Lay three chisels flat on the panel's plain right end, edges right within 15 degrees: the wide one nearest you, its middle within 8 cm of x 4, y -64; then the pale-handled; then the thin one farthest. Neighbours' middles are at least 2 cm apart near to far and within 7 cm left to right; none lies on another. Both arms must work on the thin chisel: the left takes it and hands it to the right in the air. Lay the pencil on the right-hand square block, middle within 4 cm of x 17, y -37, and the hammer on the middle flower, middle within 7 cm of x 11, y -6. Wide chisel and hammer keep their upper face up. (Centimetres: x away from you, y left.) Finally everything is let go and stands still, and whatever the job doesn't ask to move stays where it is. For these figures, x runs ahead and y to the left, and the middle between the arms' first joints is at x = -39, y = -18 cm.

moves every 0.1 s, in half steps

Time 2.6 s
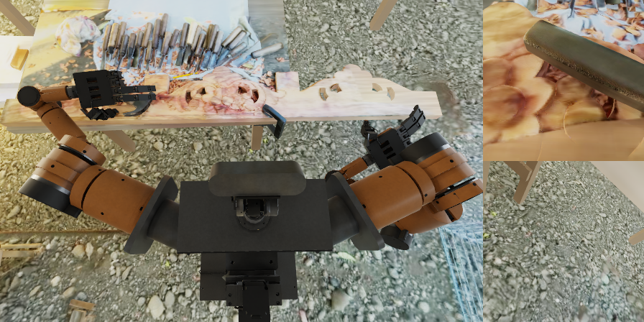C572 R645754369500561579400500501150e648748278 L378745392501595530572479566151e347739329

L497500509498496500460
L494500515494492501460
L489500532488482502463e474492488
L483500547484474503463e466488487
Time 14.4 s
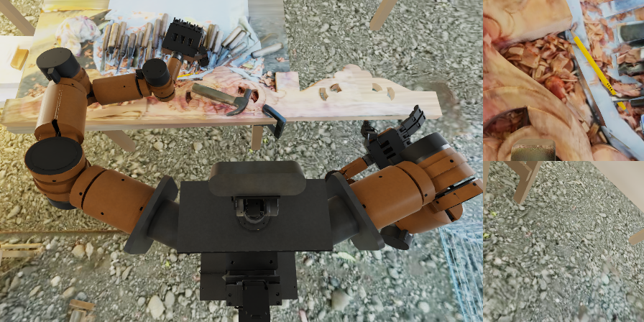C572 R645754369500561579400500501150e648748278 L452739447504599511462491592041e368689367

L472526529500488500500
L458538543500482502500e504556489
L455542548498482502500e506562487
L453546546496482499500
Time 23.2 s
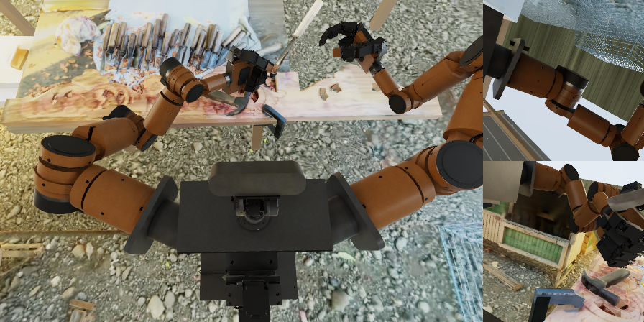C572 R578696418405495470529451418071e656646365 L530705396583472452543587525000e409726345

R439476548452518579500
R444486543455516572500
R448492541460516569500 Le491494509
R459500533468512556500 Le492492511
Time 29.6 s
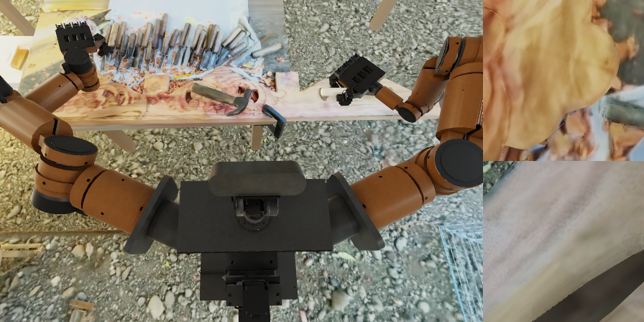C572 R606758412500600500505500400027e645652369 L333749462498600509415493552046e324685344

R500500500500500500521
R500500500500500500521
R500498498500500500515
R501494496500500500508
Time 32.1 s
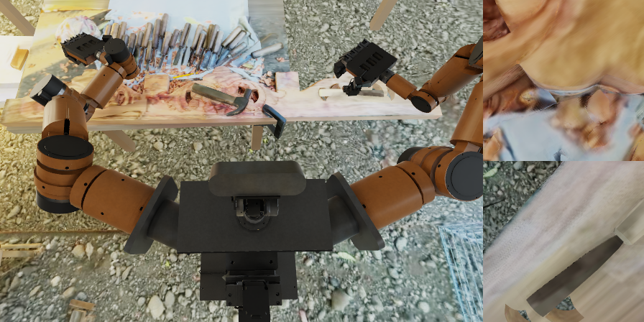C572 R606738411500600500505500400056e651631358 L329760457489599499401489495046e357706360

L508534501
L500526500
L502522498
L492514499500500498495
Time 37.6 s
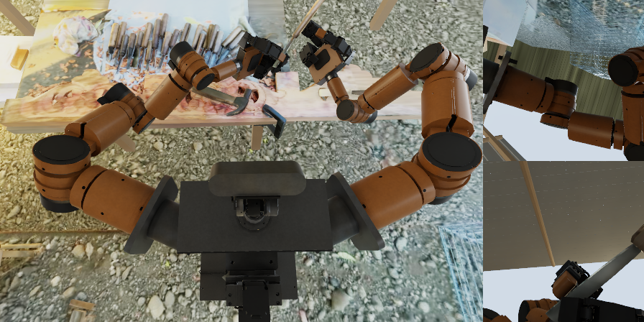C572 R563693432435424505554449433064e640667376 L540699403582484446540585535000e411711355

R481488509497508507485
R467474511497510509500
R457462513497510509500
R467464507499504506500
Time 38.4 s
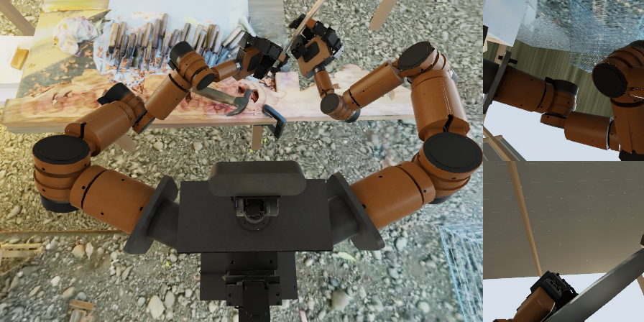C572 R553685435441420511552451430036e631666376 L540699403582484446540585535000e411711355

R498500500500500500482
hold
R500498500
hold
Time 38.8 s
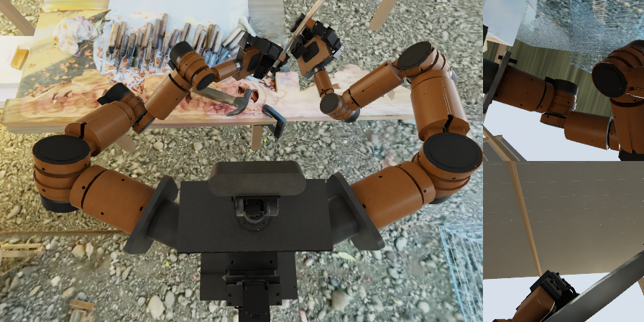C572 R553685435441420511552451430019e631666376 L540699403582484446540585535000e411711355

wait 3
L498500500500500500522
L496500499500500500522
L493500495500500500520
L491502493500500500509
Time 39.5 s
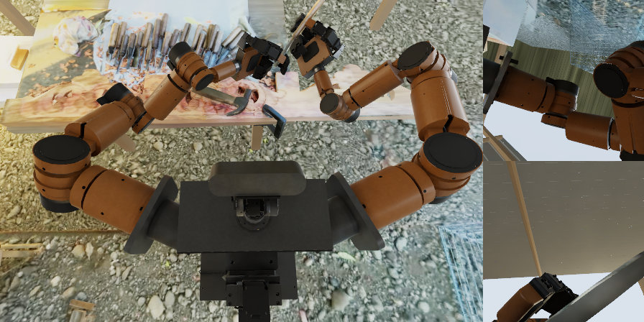C572 R553684435441420511553451430019e631666376 L539699402582484446540585535031e411712355

R502500500503498493500 L477514485
R504500499504498487500 L466526475
R510502496510496474500 L439550510512498524500
R513504494518492461500 L416568548524496547500
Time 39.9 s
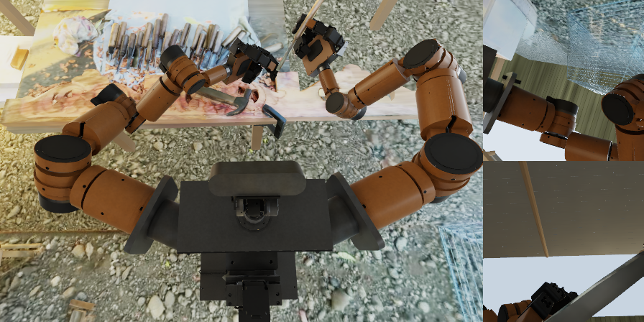C572 R554685434428431504547448429019e635662375 L528708402584499446528587541033e401713357

R519512491524490446500 L395566567529496554500
R525516490528488437500 L380570574531496558500
R531526489528486435500 L369560580532494560500
R535534488528486433500 L358556585534494563500
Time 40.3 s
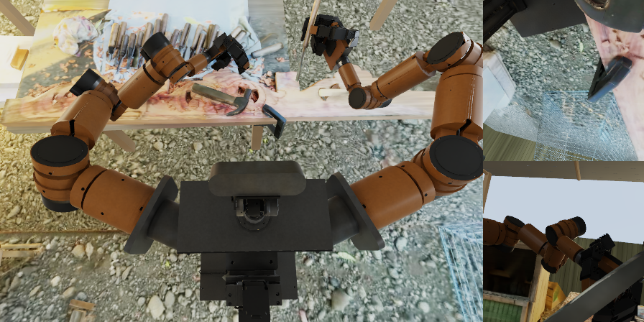C572 R558690432406469486530445422019e644653372 L504721416577543452492580559033e390704364

R541540489530488432500 L352550586538498563500
R545546491530488432500 L347548585538500561500e436486506
R549552492530486432500 L361544579539506553489e433504497
R556556493530486432500 L377544570537512545489
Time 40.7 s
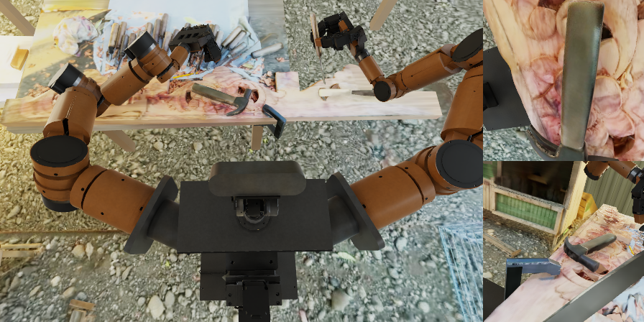C572 R568703429409533474509455411019e654642365 L469733437541587475462542582022e373700365

R562562496530488432500 L394550557534514537500
R569562499530486434500 L407552549531518531500
R579564502528486433500 L417552541529520530500
R586566505528488433500 L425552536528520526500
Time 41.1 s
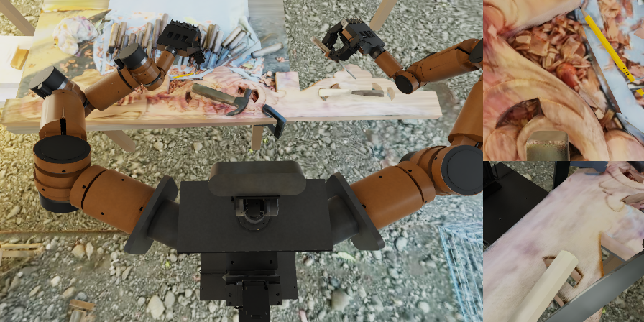C572 R582716428438575478500473404019e657636360 L452742447519598492467514593022e359701362

R592562508530486432500 L440546528522516521500
R599562511530486432500 L451538520517512518500
R593568512525488441500 L470522513512510512500
R585574513520490448500 L481518505505506507500
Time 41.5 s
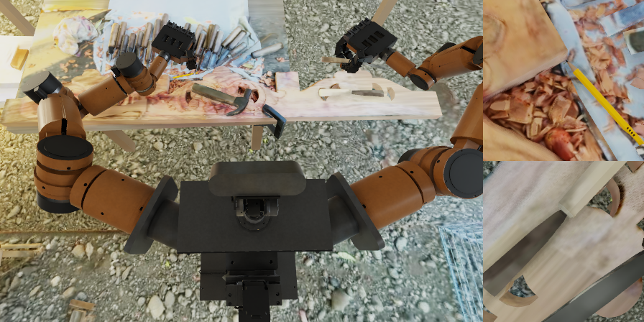C572 R606733431491600496503497400019e656635359 L441750452505600505477496597022e352703358

R548582507511494470500 L490506504
R514588500503498491500
R506578497
R502560498
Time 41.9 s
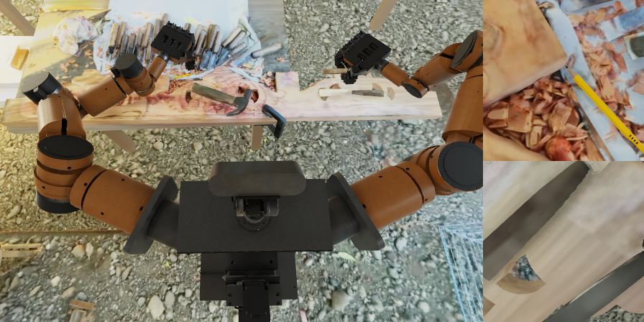C572 R610750432500600500504500400019e652645366 L440751452504600506478495597022e351703358

R502546498e499540516
R502536498
R500528500
R500524500
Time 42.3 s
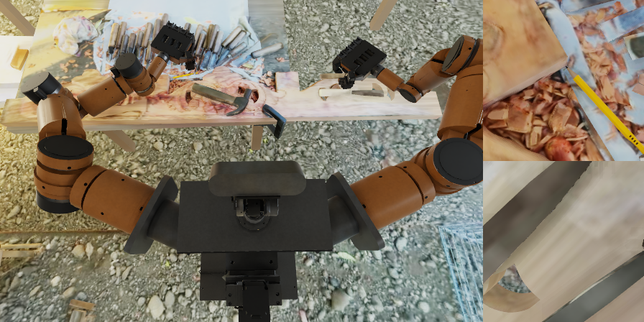C572 R610757432500600500504500400019e651652369 L440751452504600506478495597022e351703358

R500512500
hold
hold
hold
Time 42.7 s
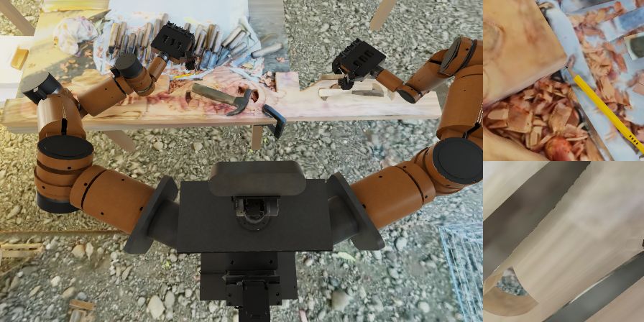C572 R611758431500600500504500400019e651653369 L440751452504600506477495597022e351703358

R500500500500500500519
R500498500500500500519
R500496498500500500514
R499496496500500500508
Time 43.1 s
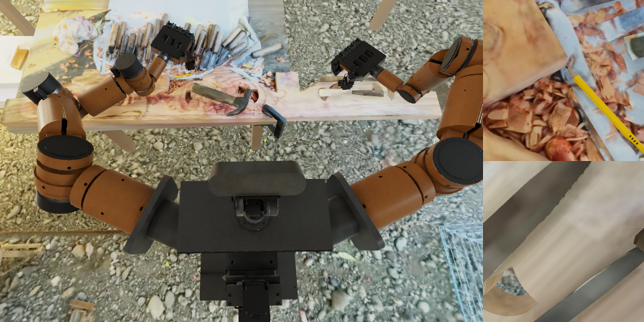C572 R610758431500600500505500400045e651652369 L440751452504600506477495597022e351703358

R499486496
R501478496
R502450498
R500424500
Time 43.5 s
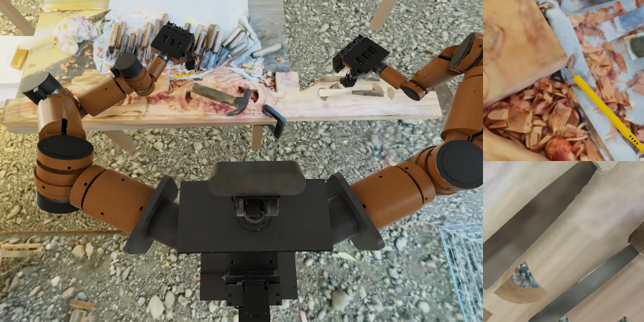C572 R610750430500600499505499400046e653646366 L440751452504600506477495597022e351703358

R498418502
R500426502
R500460502
R498490502
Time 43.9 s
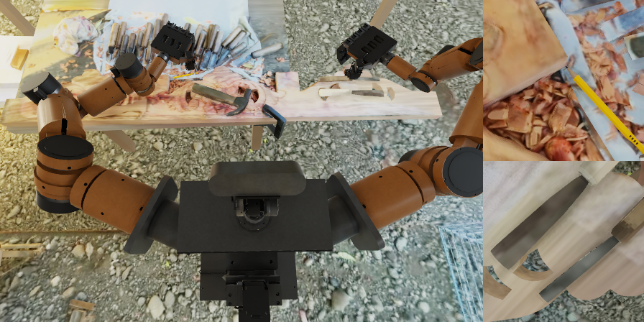C572 R610738431500600500505500400046e656636359 L440751452504600506477495597022e351703358

hold
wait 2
L493510495
L488518488500504502500
L474536476496508503500
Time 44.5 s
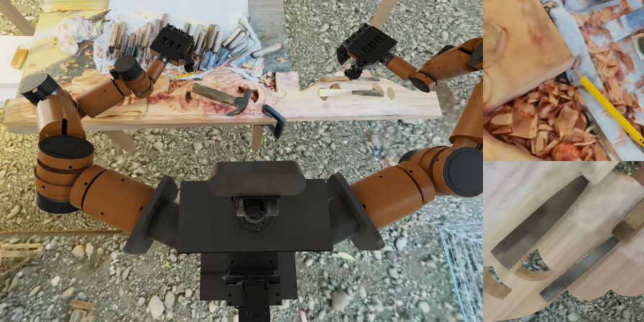C572 R610738431500600500504500400046e656636359 L438754450504600505480495598022e348704356

L458552466494510503500
L463554471497508505500
L475550480496506503500
L488538490
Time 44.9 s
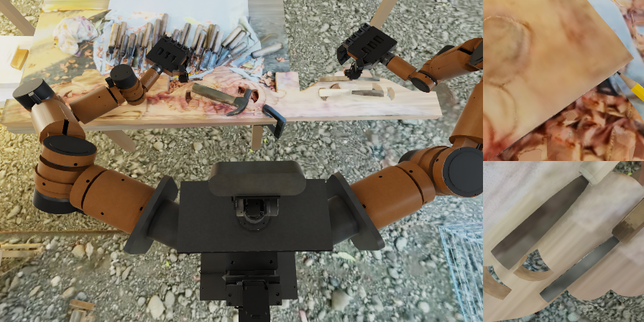C572 R610738431500600500504500400046e656636359 L432764445502600502486498599022e343706352

L494528499
L500520500
L500516500
L500512500500500500495
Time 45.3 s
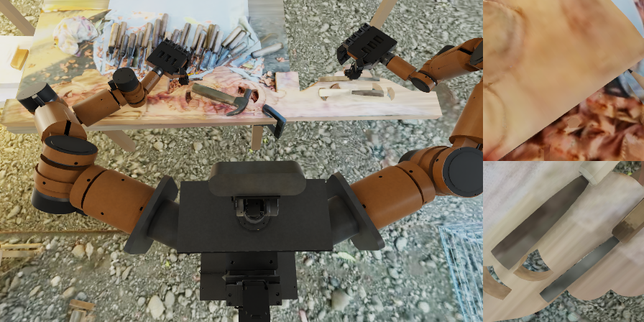C572 R610738431500600500504500400046e656636359 L432768445502600502486498599022e343708351

L498508502500500500495
L499506504500500500493
L499506504500500500493
L498504502500492500500
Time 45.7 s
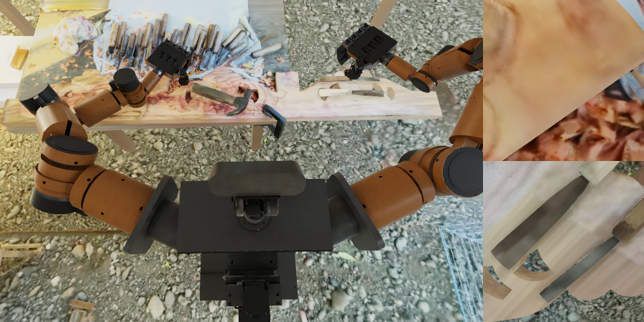C572 R610738431500600500504500400046e656636359 L431770446502600502484498599008e344710351

L496500503502484500500
L496498503502476500500
L493500505500468500500
L494500503502464498500
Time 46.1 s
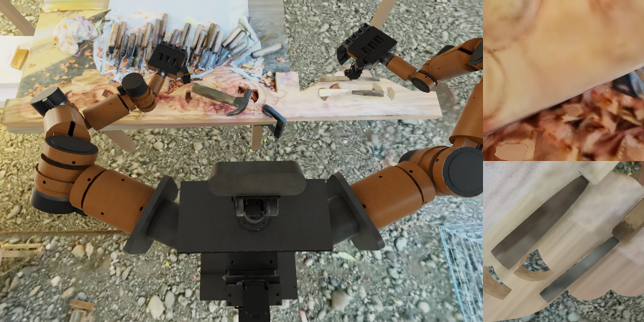C572 R610738431500600500504500400046e656636359 L429769447501600504463497593008e350716351

L494498499502464498500
L497498494502468498500e551528502
L499498492504470497500e555526501
L499498492502478500500
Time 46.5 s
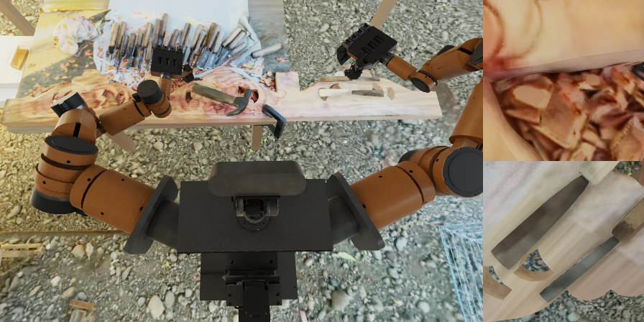C572 R610738431500600500504500400046e656636359 L427769446501600506442496581008e361722350

L501500494500486500500
L502500498500492500500
hold
hold
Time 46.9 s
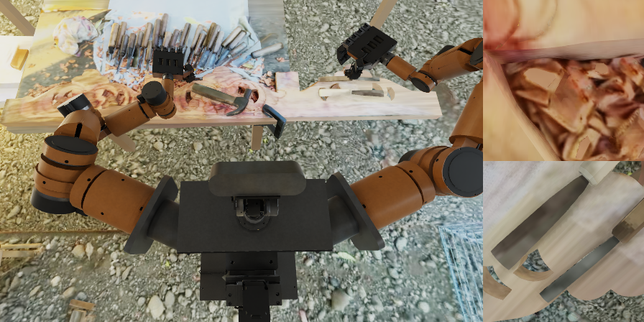C572 R610738431500600500504500400046e656636359 L427769445501600506438495578008e364724350

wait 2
L502500500500508500500
L506502499500516500500
L504502497500514500500
L503500495500510500500
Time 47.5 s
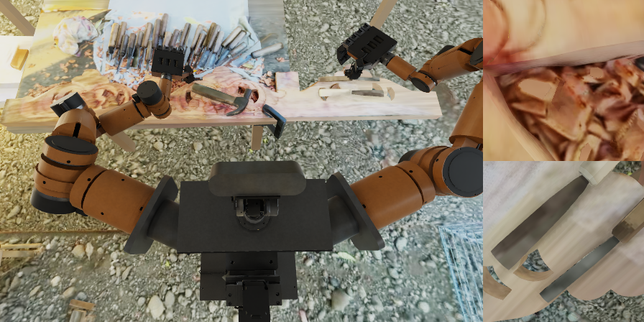C572 R610738431500600500504500400046e656636359 L429769445502600506445495583008e360722350

L501498494
L501498494
hold
Le503492506
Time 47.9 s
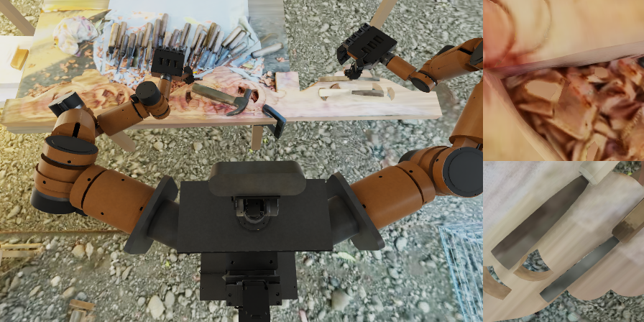C572 R610738431500600500504500400046e656636359 L429769444502600506446496584008e359722350

Le501492506
hold
hold
hold
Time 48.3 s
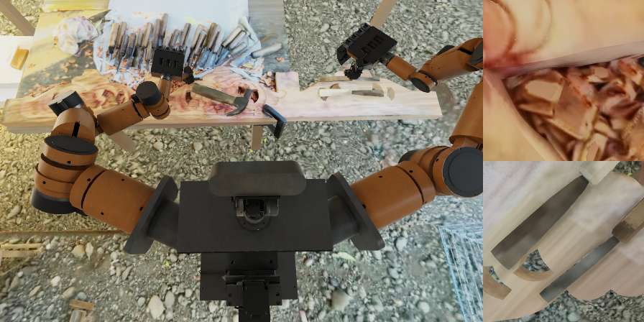C572 R610738431500600500504500400046e656636359 L429769444502600506446495584008e359721351

hold
hold
hold
L500496500500510502509
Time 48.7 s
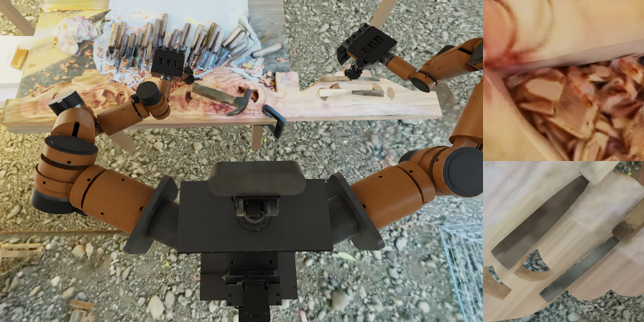C572 R610738431500600500504500400046e656636359 L429769444502600506446495584008e359721351

L500492498499522504509
L496496499499530504506
L496500499500534502500
L491502509505530503500
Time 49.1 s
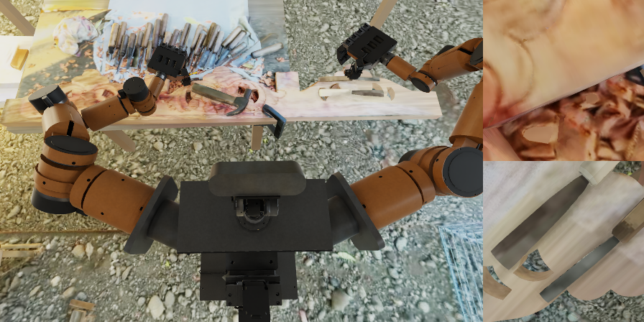C572 R610738431500600500504500400046e656636359 L430768444501600506469494595021e347713351

L491502522509526505500
L492502515507514503500
L495502505502504502500e496490503
L500506498e501490504
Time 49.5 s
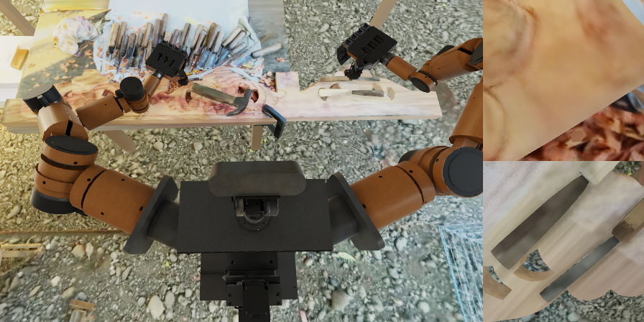C572 R610738431500600500504500400046e656636359 L429768446501600510479491597021e344711350

L502506498
L502506498500500502488
L499504496500500500488
L502496498497500507500
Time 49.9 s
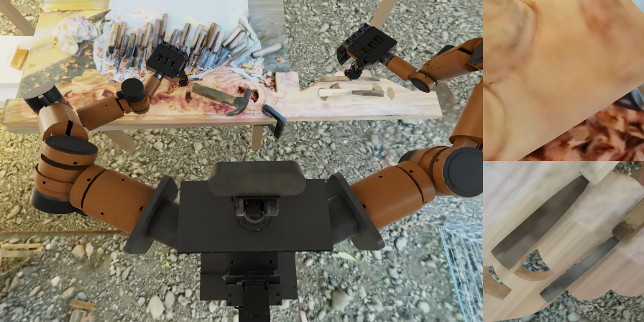C572 R610738431500600500504500400046e656636359 L429769446500599510479490597007e344711350

L504492499496500513500
L500500500500500500500
L500500500
L500496500
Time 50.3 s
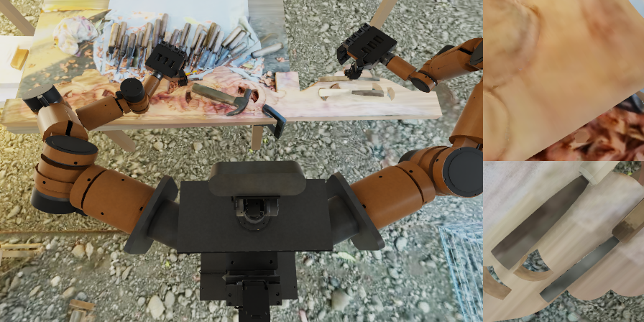C572 R610738431500600500504500400046e656636359 L428769446501599510479490597007e344710351

hold
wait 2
L504496499499500506500
L506494499496502515500
L508484501493502521500
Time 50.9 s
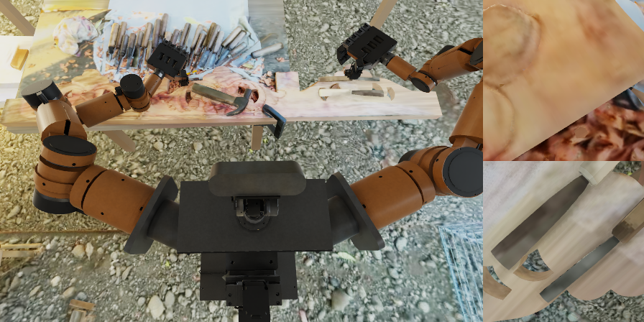C572 R610738431500600500504500400046e656636359 L429768445492599508480491598007e346706353

L506474501494500527500
L504470499494500525500
L499474496494498523500
L485482492496496513500
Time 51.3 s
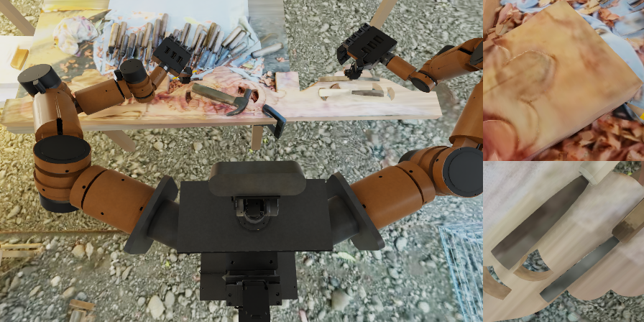C572 R610738431500600500504500400046e656636359 L428763444473596503481492598007e349696359

L474490490498494502500
L466496489500492502500
L468496487500494502500
L476500490
